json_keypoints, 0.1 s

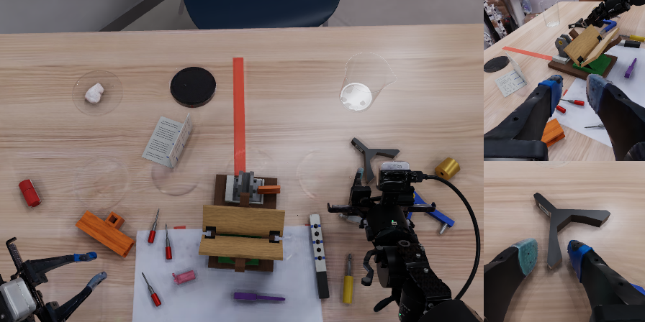R 381 -223 18, 86 -1 -51, -2 -100 -1, 27. L 220 191 150, 48 -87 -11, -88 -46 -15, 21. Camera 125 2 814, 33 -1 -94, -3 -100 0
{"right": {"points": [277.4, -221.3, 78.8, 381.3, -199.2, 18.3, 380.4, -246.3, 17.9]}, "left": {"points": [162.5, 295.4, 163.4, 201.7, 181.3, 146.8, 237.7, 200.2, 152.7]}}

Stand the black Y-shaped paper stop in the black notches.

{"right": {"points": [281.3, -222.8, 75.6, 385.4, -199.8, 15.8, 385.2, -246.7, 15.8]}, "left": {"points": [162.4, 295.3, 163.4, 201.8, 181.4, 146.7, 237.6, 200.2, 152.7]}}
